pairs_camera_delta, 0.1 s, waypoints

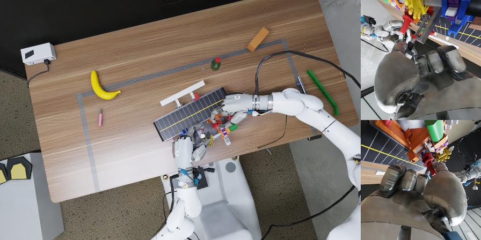R 145 16 965, -43 61 67, 76 64 -9, 14, tips -58 -152 227, -57 -173 227, -28 -145 132, -7 -147 129, 13 -153 122. L 95 38 916, 64 -52 57, -67 -74 8, 15, tips -64 155 215, -65 181 218, -33 152 123, -12 154 120, 8 159 113. Camera 1133, 0 -11 -99

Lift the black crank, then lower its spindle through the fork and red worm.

R: position x=+1 y=+0 z=+0 rotation rx=-0.3 ry=+0.0 rz=-0.1 grip=-14 thumb thumb_x=+0 thumb_y=+0 thumb_z=+0 index index_x=+0 index_y=+0 index_z=+0 | L: position x=+1 y=-6 z=-45 rotation rx=+0.3 ry=+0.4 rz=-0.4 grip=-15 index index_x=+0 index_y=+0 index_z=+0 middle middle_x=+0 middle_y=+0 middle_z=+0
